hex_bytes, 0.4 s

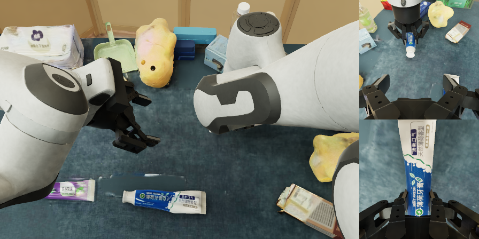R 134 757 422, 2 100 1, 26 0 -96, 30. L -58 629 346, 67 73 17, 22 2 -97, 85. Camera 841, 0 87 49, 100 0 0

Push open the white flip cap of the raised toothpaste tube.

84A79F7C97FB7F87FDFFF851751BF084F9C2780004
